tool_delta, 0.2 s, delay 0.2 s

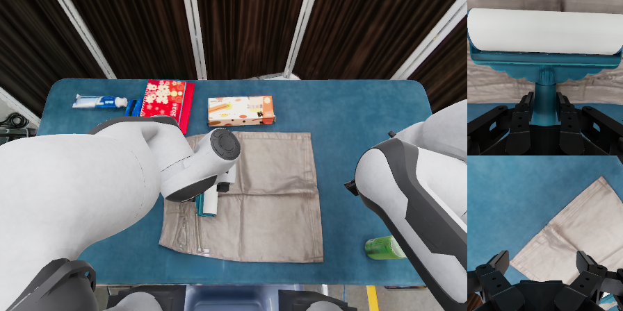R 302 613 198, -9 99 10, -72 0 -70, 85. L -139 790 219, -39 92 1, -2 0 -100, 28. Camera 858, 1 93 37, 100 -1 0

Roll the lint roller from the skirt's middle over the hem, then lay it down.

R500500500500500500499 L444500526500492500472
